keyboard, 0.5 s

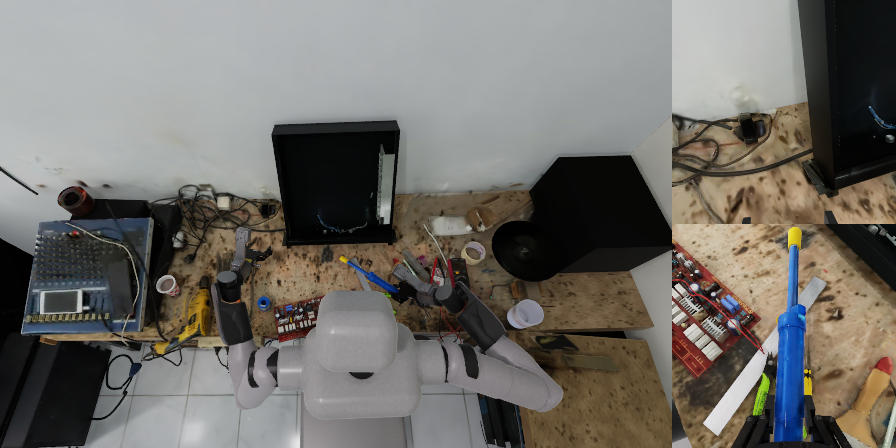R 196 1243 420, -53 77 36, 57 1 82, 26. L -309 1186 570, 16 59 79, 98 3 -22, 70. Camera 1345, -1 87 49, 100 2 0

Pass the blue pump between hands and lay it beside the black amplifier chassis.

R> a43 r36 w29 k2 q18 l3 x26
